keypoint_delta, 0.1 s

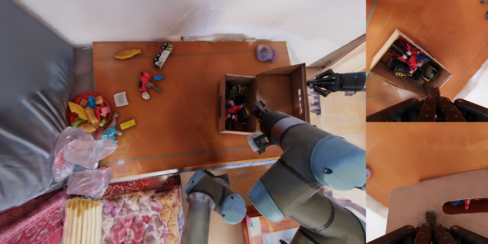R 637 596 270, -67 71 22, -31 0 -95, 0. L 303 478 102, 12 88 46, -61 -31 73, 0. Camera 849, 9 99 13, 100 -10 0

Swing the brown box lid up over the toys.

R489489500500498501499498501 L504506505502498503505502495
